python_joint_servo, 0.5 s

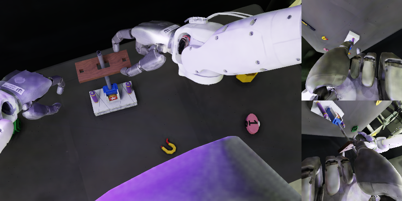R joints 128 -22 -65 97 -19 -31 9, 522 -34 222, 7 71 -70, -99 10 0, 46, tips -33 -68 203, -31 -125 201, -14 -76 99, 6 -79 90, 22 -88 79. L joints 87 -52 -10 86 -103 10 8, 525 149 145, 7 -21 -98, 91 -40 15, 23, tips -43 80 195, -40 110 194, -18 73 100, 1 74 93, 22 80 85. Camera 187 29 789, 35 -14 -93, -37 -93 0
right.servo_j([2.240, -0.384, -1.127, 1.692, -0.339, -0.536, 0.152])
right.gripper.move(0.046)
right.move_thumb(-0.033, -0.068, 0.203)
right.move_index(-0.031, -0.125, 0.201)
right.move_middle(-0.014, -0.076, 0.099)
right.move_ring(0.006, -0.079, 0.090)
right.move_little(0.022, -0.088, 0.079)
left.servo_j([1.518, -0.911, -0.183, 1.493, -1.790, 0.176, 0.141])
left.gripper.move(0.023)
left.move_thumb(-0.043, 0.080, 0.195)
left.move_index(-0.040, 0.110, 0.194)
left.move_middle(-0.018, 0.073, 0.100)
left.move_ring(0.001, 0.074, 0.093)
left.move_little(0.022, 0.080, 0.085)

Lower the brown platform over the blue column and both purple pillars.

right.servo_j([2.153, -0.365, -1.129, 1.647, -0.349, -0.583, 0.173])
right.gripper.move(0.000)
right.move_index(-0.030, -0.125, 0.201)
left.gripper.move(0.025)
